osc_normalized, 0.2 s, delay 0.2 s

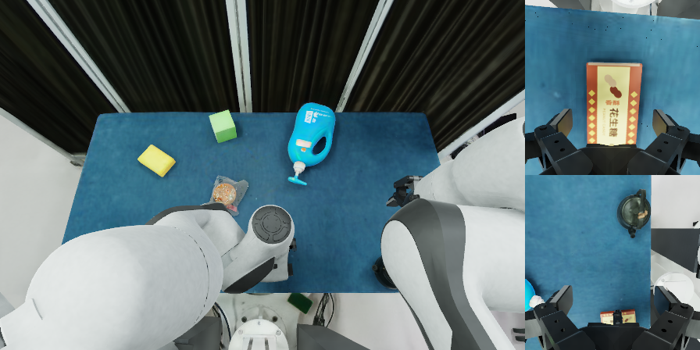R 330 -248 301, 0 1 -100, -100 -2 0, 85. L 305 -10 34, 0 0 -100, -16 99 0, 85. Camera 193 1 835, 39 3 -92, 7 -100 0

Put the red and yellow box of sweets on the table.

[0.000, 0.000, 0.000, 0.000, 0.000, 0.000, -1.00, 0.001, 0.002, 0.001, 0.000, 0.000, 0.000, -1.00]
